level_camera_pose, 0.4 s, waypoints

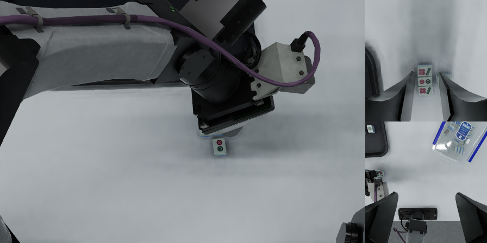R 274 404 386, 0 87 49, 100 0 -1, 87. L 78 680 331, 55 83 1, 6 -3 -100, 34. Camera 717, 1 90 43, 100 -1 0
R568601346500587549600500499087 L519670333555583501506497400034

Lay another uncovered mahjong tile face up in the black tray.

L520673333556583505508500400036
